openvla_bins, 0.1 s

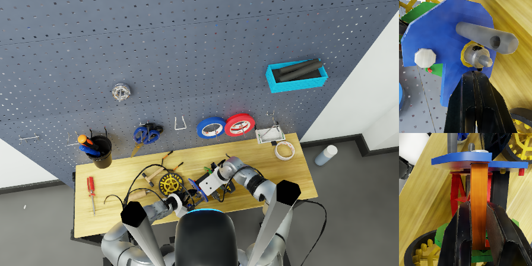R 40 189 1039, -41 49 77, -62 -77 16, 13. L -19 221 1063, 71 -24 67, -37 68 63, 0. Camera 1128, 1 -43 -90

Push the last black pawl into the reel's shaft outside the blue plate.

128 128 128 128 128 128 0 128 128 128 128 128 128 0
